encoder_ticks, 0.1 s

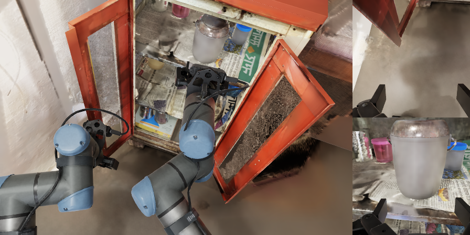R joints -32 -88 -82 -30 44 14, 587 36 690, 96 16 -23, 16 -99 0, 87. L joints -62 -52 -109 -96 85 22, 305 264 394, 24 2 -97, 8 -100 0, 88. Camera 13 10 1254, 55 7 -83, 31 -94 13
1680,1042,1119,1711,2544,2205,87,1341,1459,805,955,3013,2294,88

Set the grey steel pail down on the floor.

1668,1023,1134,1723,2555,2193,87,1341,1459,805,955,3013,2294,88
